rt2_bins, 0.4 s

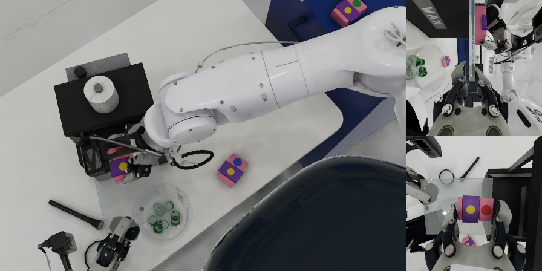R 479 32 208, 24 52 -82, 91 -41 1, 74. L 386 98 180, 43 -90 1, -1 0 100, 9. Camera 207 51 1052, 24 -20 -95, -65 -76 0

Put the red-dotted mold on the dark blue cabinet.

0 126 125 147 128 128 128 134 128 128 128 128 128 128 255
